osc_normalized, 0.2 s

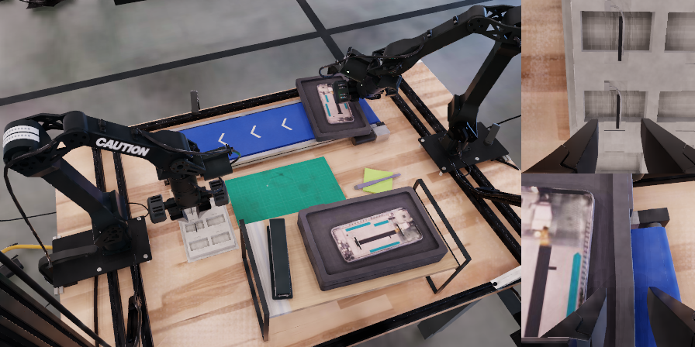R 239 -276 77, 57 -9 -82, -13 -99 1, 22. L -1 276 53, 0 0 -100, -1 -100 0, 23. Camera -526 279 894, 57 -19 -80, -32 -95 0

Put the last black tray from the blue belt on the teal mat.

[0.004, -0.001, -0.046, -0.002, -0.003, 0.015, 0.41, 0.000, 0.000, 0.000, 0.000, 0.000, 0.000, 0.42]
